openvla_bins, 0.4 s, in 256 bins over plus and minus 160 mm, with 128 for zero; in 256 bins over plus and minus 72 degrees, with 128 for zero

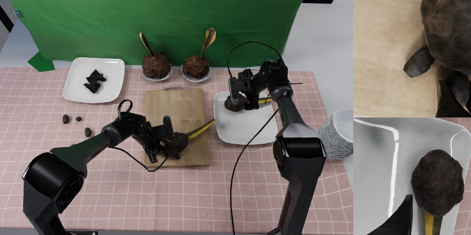R 243 -82 931, -17 22 96, -12 -97 20, 90. L -66 110 881, 27 43 86, 21 85 -49, 20. Camera 863, 2 -50 -87

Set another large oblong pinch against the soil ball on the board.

128 128 128 128 128 128 233 127 129 128 128 128 128 17
